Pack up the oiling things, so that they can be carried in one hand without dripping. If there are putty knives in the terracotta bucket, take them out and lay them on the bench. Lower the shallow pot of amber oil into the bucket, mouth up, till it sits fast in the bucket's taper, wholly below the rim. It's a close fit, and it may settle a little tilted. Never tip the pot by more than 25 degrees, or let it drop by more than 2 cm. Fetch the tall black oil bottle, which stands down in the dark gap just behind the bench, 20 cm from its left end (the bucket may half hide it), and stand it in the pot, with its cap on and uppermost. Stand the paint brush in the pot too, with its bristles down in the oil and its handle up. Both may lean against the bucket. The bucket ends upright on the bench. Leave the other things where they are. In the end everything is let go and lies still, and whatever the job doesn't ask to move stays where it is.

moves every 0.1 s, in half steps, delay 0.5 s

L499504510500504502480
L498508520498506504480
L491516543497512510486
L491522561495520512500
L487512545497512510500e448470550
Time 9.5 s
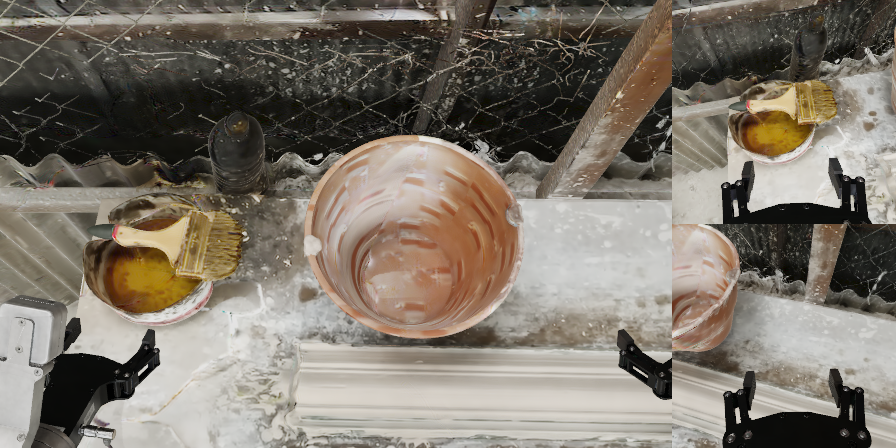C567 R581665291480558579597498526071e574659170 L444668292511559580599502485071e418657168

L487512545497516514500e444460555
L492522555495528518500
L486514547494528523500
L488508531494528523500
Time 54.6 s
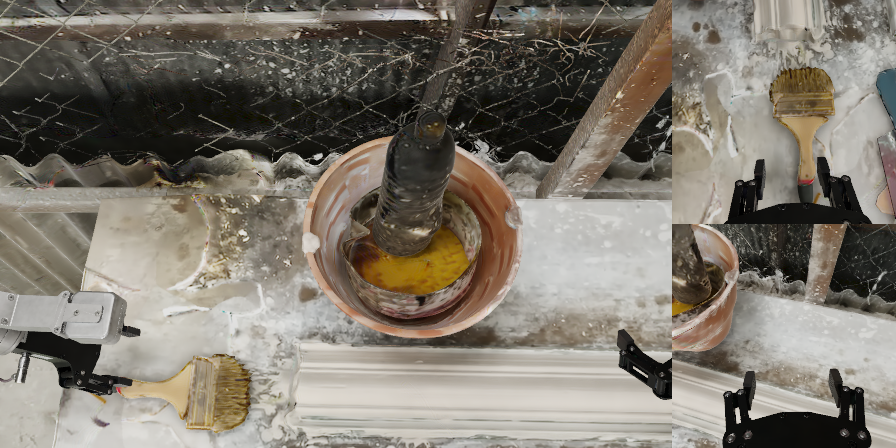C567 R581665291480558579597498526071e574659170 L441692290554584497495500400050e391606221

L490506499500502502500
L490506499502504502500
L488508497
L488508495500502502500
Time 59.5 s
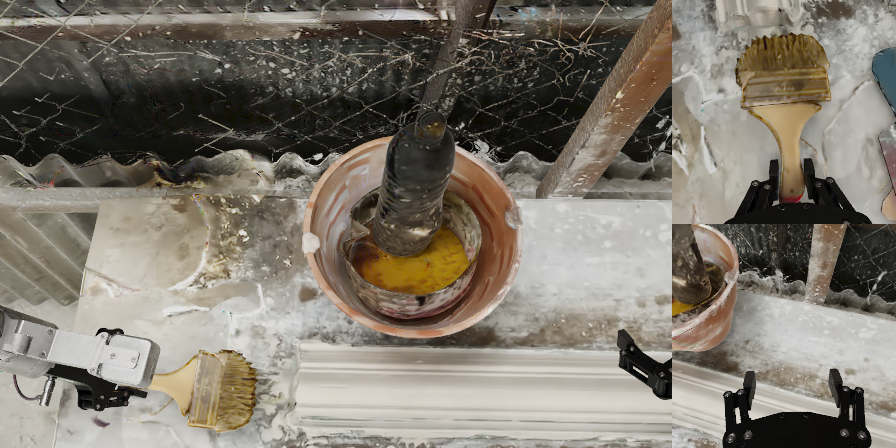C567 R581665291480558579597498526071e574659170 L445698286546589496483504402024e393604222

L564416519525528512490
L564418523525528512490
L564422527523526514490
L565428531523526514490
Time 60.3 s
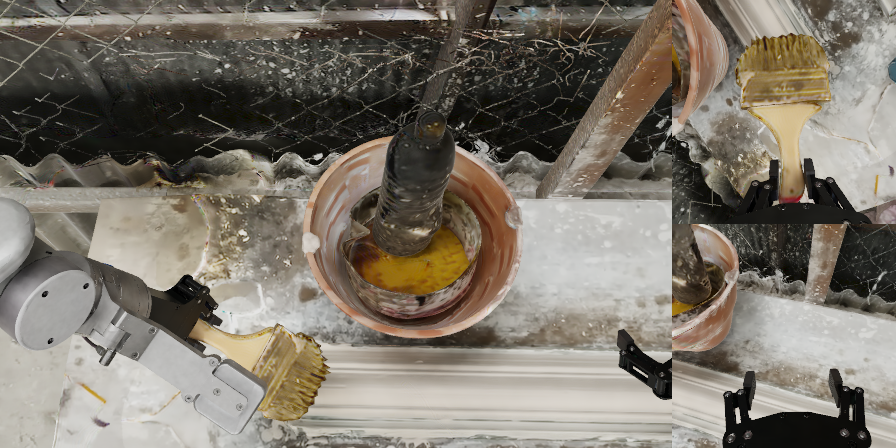C567 R581665291480558579597498526071e574659170 L469667293528595512445526421024e397589229

L561436539523526514490e562444521
L555442542525526514490
L555450538523526514490
L549464530523524514490
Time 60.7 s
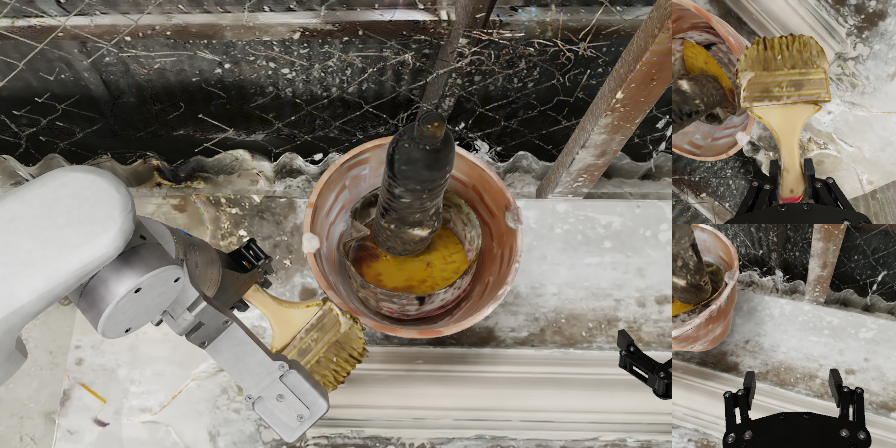C567 R581665291480558579597498526071e574659170 L482654300521595523428531438024e407581235

L544472527523526514490
L538482523521526516490e538472503
L538484523523526514490e536474501
L536486521523526514490
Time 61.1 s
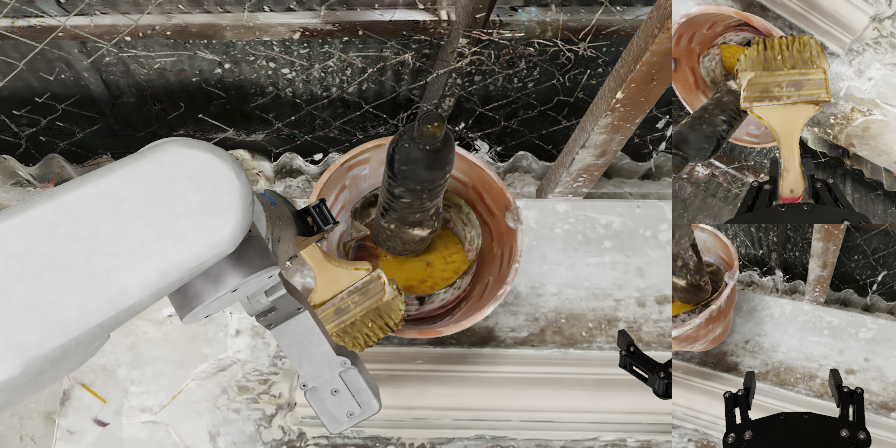C567 R581665291480558579597498526071e574659170 L494643308517592535414532459024e419573240

L536488519521524516490
L538488519523526516490
L536486521523526514490
L533490517521524514490
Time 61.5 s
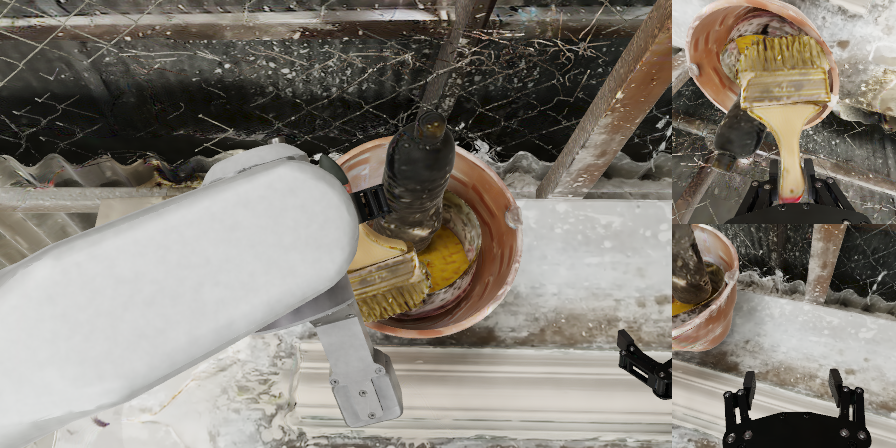C567 R581665291480558579597498526071e574659170 L503639312516588545406528479024e427569241

L538490519521526514490
L531504518519522513490
L523518516517516511490
L511516509508508505490e507520508
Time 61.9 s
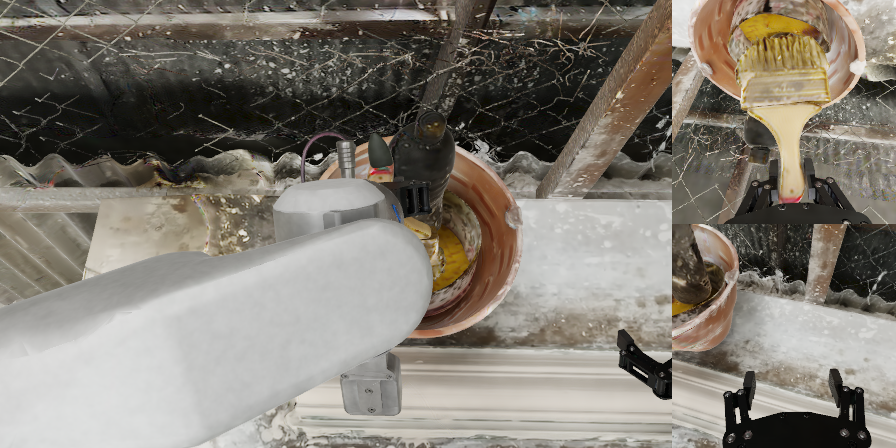C567 R581665291480558579597498526071e574659170 L511636317516580557402519502024e433566242

L502520504502504502490e499526508
L500522506502502502490
L502524504
L502518504
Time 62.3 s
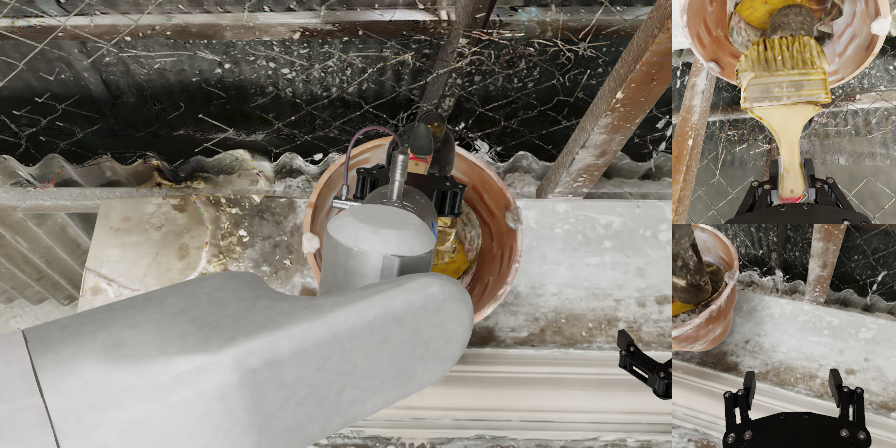C567 R581665291480558579597498526071e574659170 L519636321520572566403506524024e438565242

L500516504502500500490
L498508504
L498508502e494518504
L498510502e492522505
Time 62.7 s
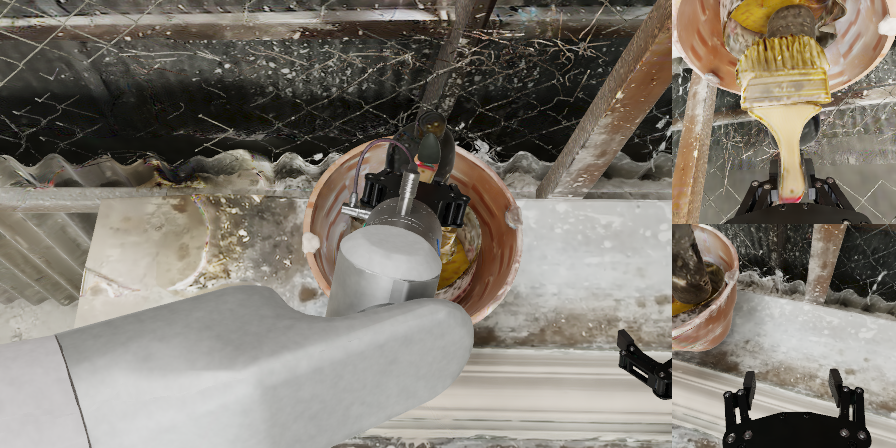C567 R581665291480558579597498526071e574659170 L521641321521570568404503528024e440569244

L498514500
L498510502
L498502504
L498498504
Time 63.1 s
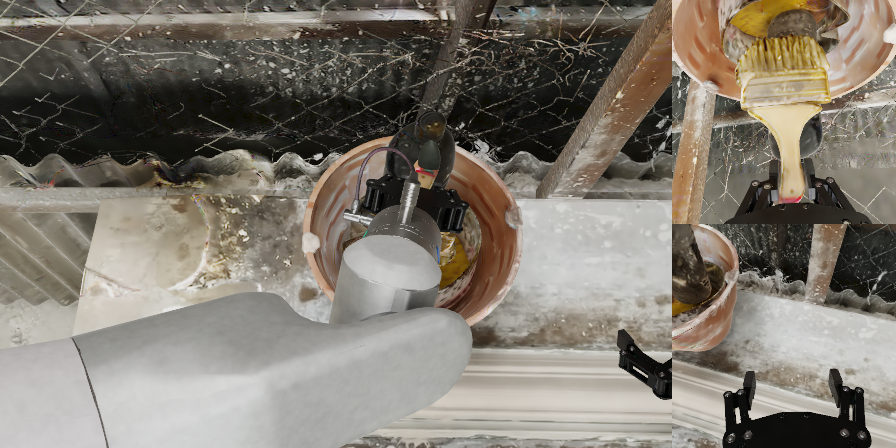C567 R581665291480558579597498526071e574659170 L521644322521570568404502528024e440571244

L498498504
L498498502
L498498504
L498498502
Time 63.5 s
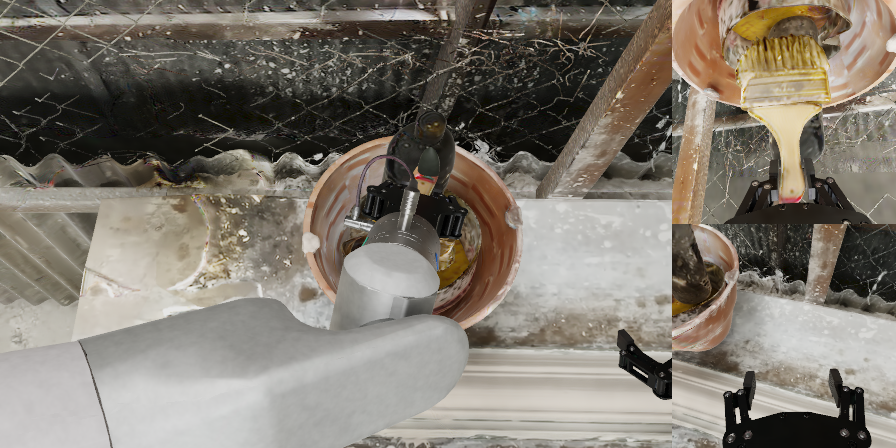C567 R581665291480558579597498526071e574659170 L521647321521570568404502528024e440574245

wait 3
L498512500
L498524500
L498540498
L500544498
L498540498
L500526500e496526504
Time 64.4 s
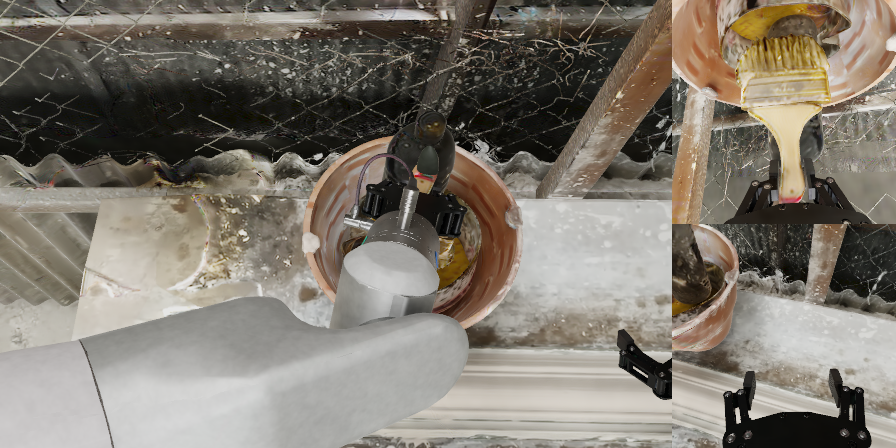C567 R581665291480558579597498526071e574659170 L521647322521570569404502528024e440574245

L500520500e496526502
L500520498
L498518500
L498514502
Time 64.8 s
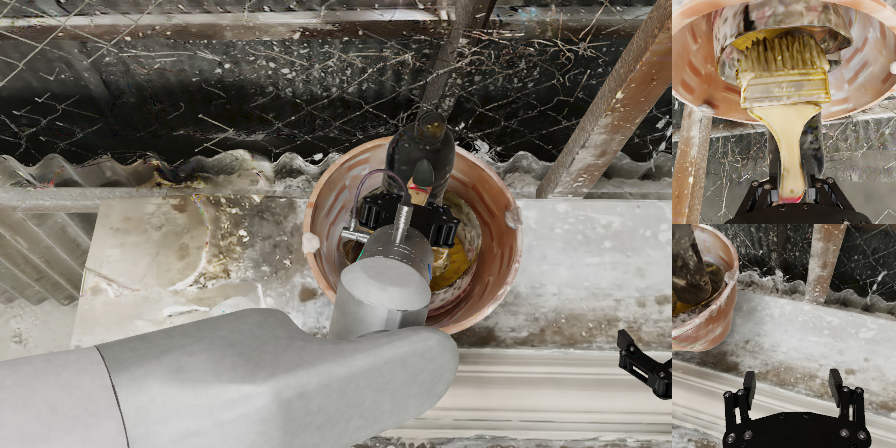C567 R581665291480558579597498526071e574659170 L520654322521570569404502528024e440578246

L500514502
L500514500
L500516500e496522502
L500512500e494522500
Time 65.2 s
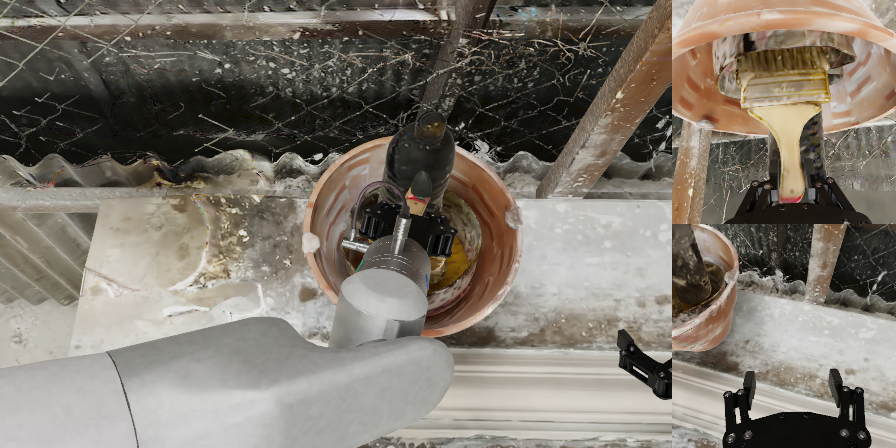C567 R581665291480558579597498526071e574659170 L521658321521570568404502528024e440582246

L500510498
L500508496
L500508494
L500508494
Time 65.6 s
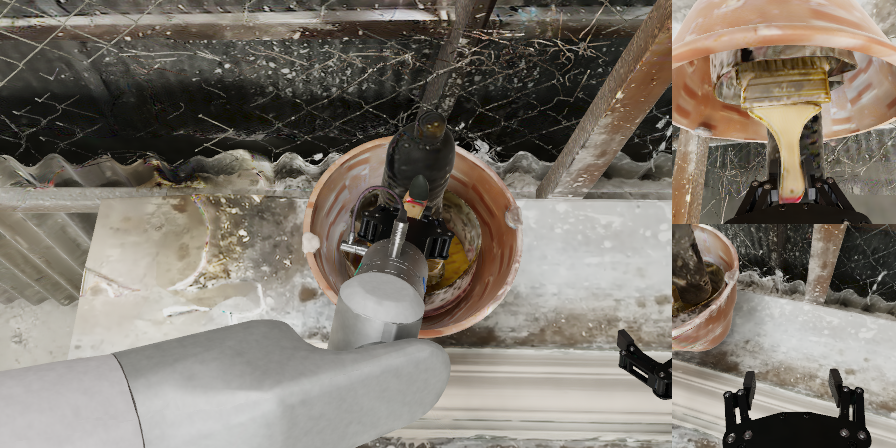C567 R581665291480558579597498526071e574659170 L521660322521569569404502528024e440584246

L500508494
L500508496
L500506496
L500506496
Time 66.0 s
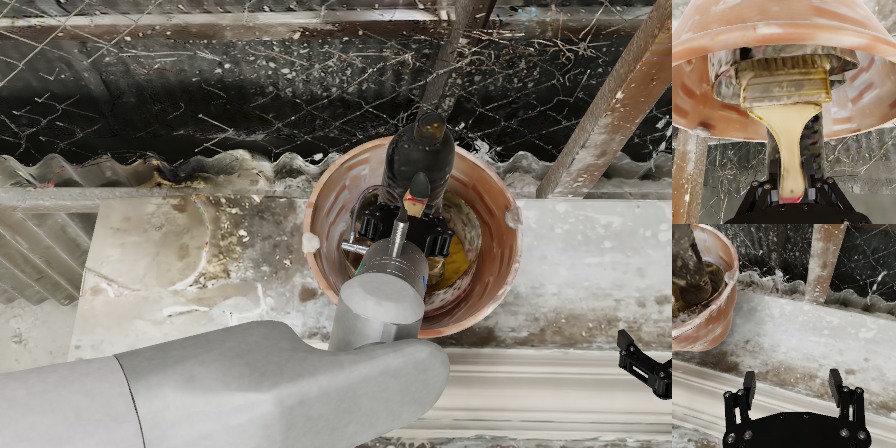C567 R581665291480558579597498526071e574659170 L521661322521569569404502527024e440586247

L500506496
L500506496
L498504496
L498504496
L500504496
L500504496
L500504498
L500504498
L500504498
L500504498
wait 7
L500502498500500500522
L500502498500500500522
L500502500500500500518
L501490508502500500505
L501490508
L500492506
L500494504
L500496502
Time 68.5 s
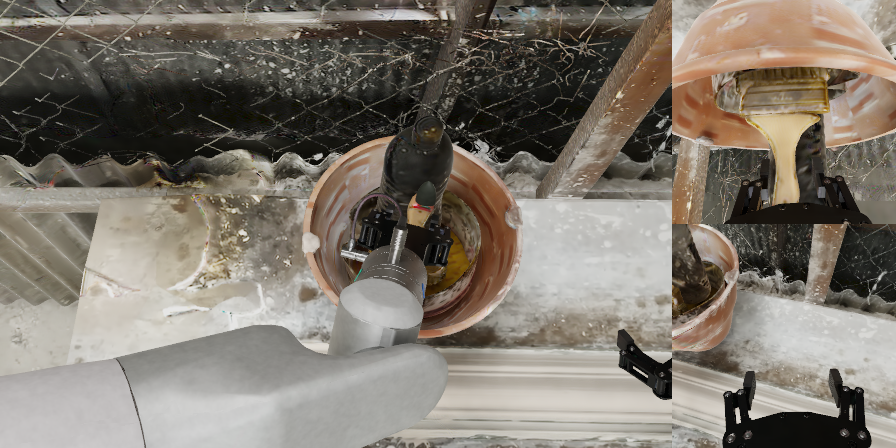C567 R581665291480558579597498526071e574659170 L520663321521570568404502528041e440586247

hold
L500494496
L497490492
L492482481
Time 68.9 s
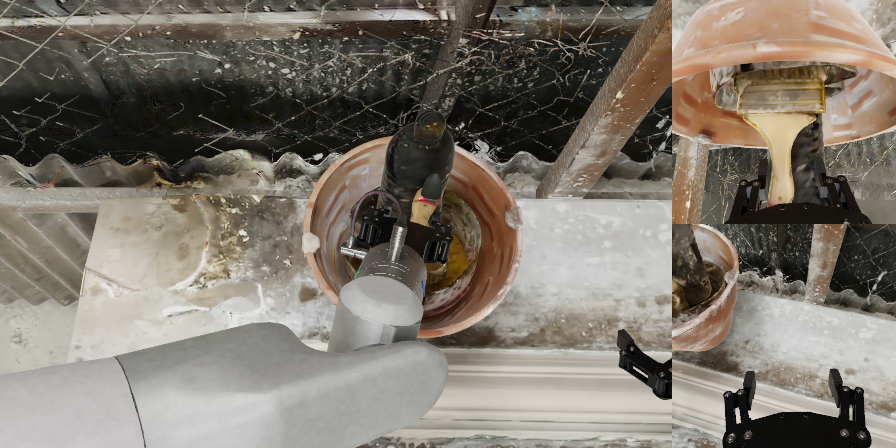C567 R581665291480558579597498526071e574659170 L520662321521570568404502528043e440586247

L490474471
L479462460
L466456451
L458460451
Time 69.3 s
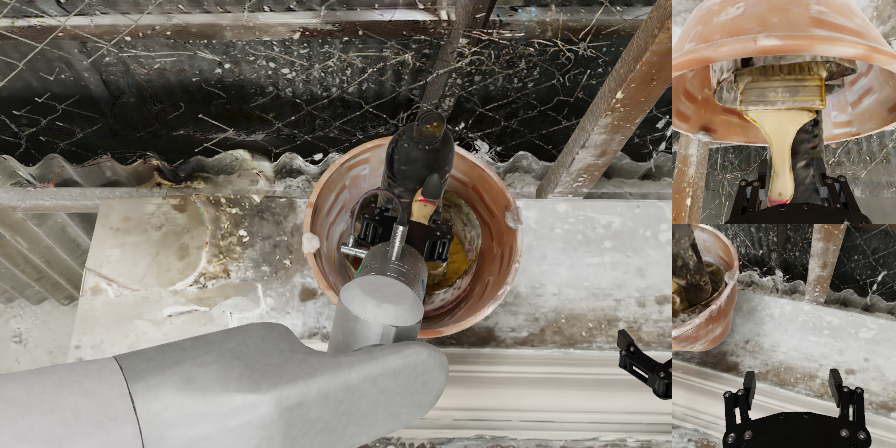C567 R581665291480558579597498526071e574659170 L520661321521570568404502528043e439585246

L460466455e443486484
L465472463e451490486
L480484475
L482488481
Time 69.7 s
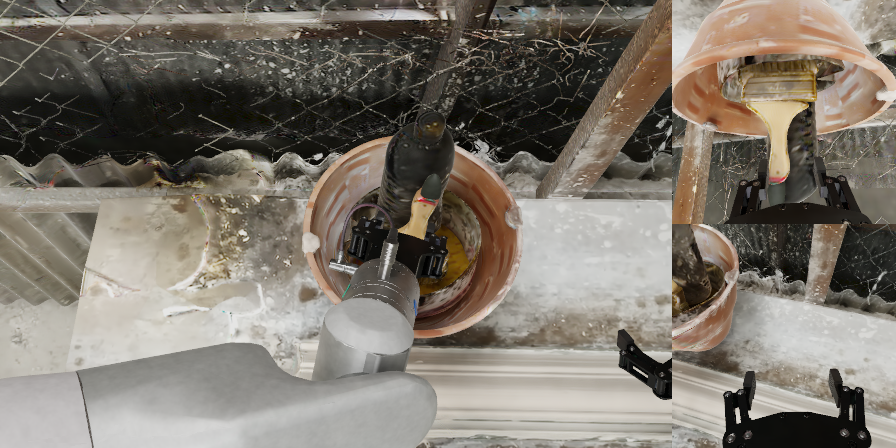C567 R581665291480558579597498526071e574659170 L517655315521570568404502528043e433582245

L480488479
L480488481
L485490483
L487492487
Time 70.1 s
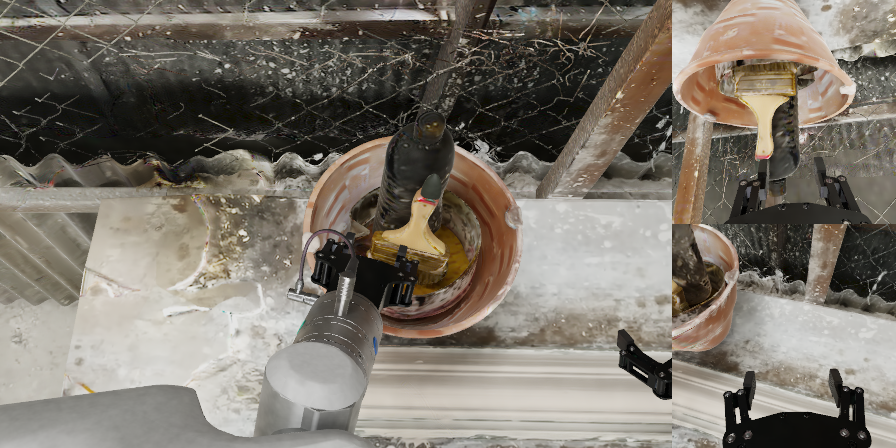C567 R581665291480558579597498526071e574659170 L509649307521570568404502528043e423578242

L489494489
L493496492
L493496492
L491496491
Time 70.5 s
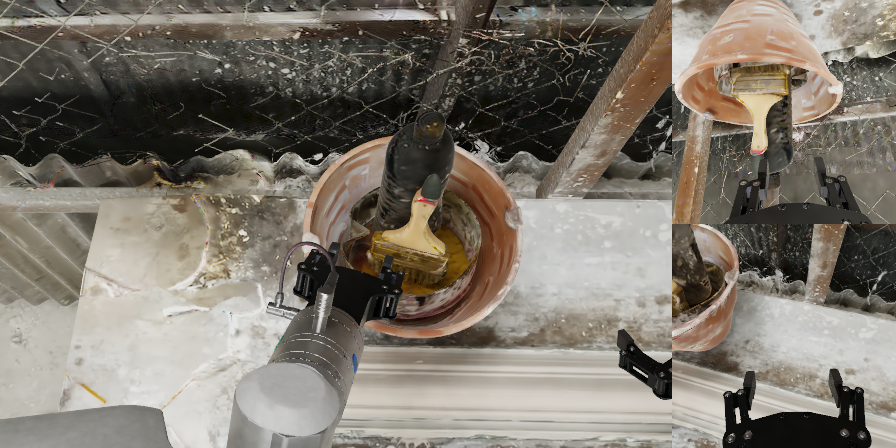C567 R581665291480558579597498526071e574659170 L506646303521570568404502528043e419576241

L491494489
L493496492
L498498496
hold
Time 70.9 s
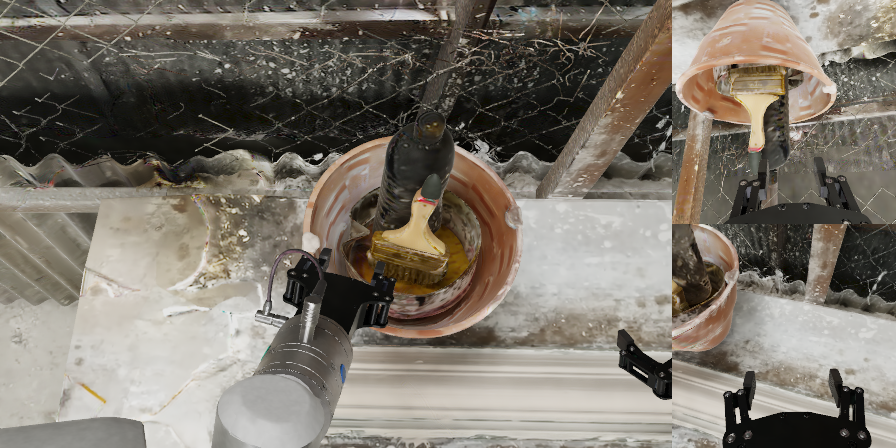C567 R581665291480558579597498526071e574659170 L504645301521570568404502528043e417575240

hold
hold
hold
hold
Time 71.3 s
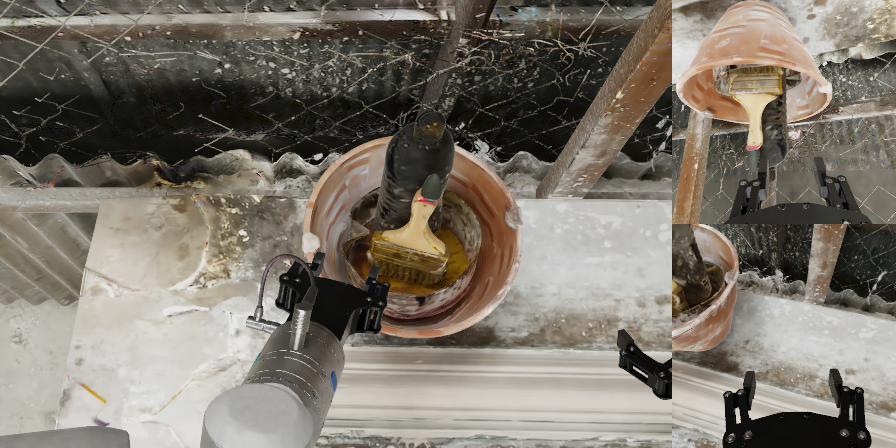C567 R581665291480558579597498526071e574659170 L503644300521570568404502528043e415575239

hold
hold
hold
hold
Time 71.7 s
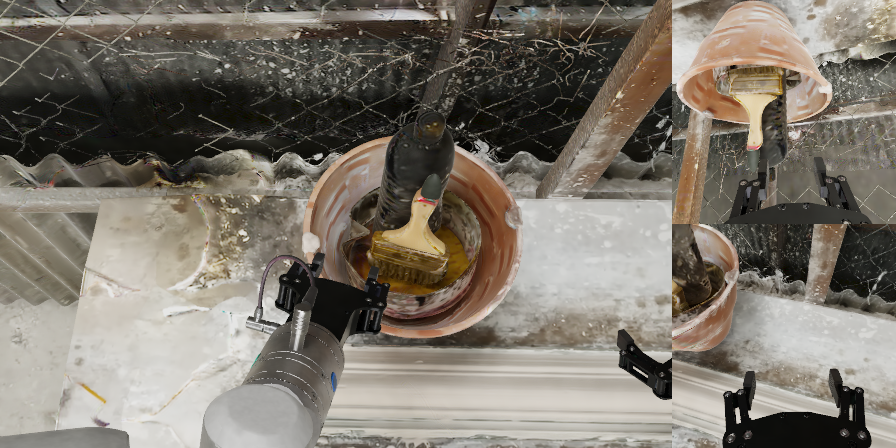C567 R581665291480558579597498526071e574659170 L503644300521570568404502528043e415575239

hold
hold
hold
hold
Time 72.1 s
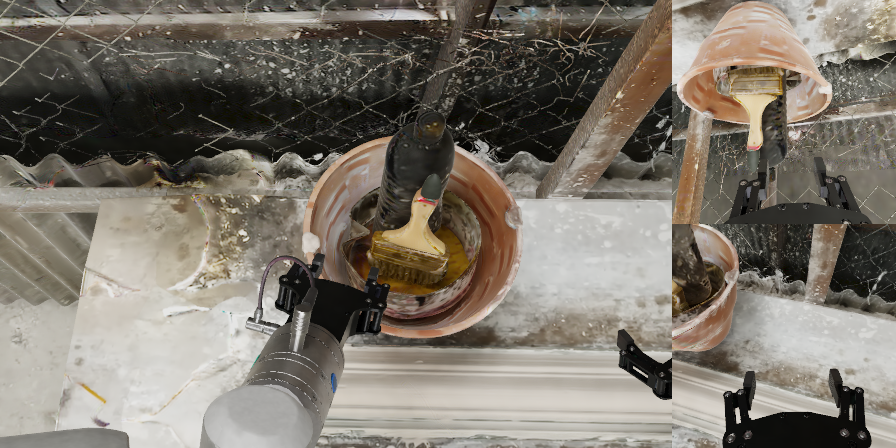C567 R581665291480558579597498526071e574659170 L503644300521570568404502528043e415575239

done
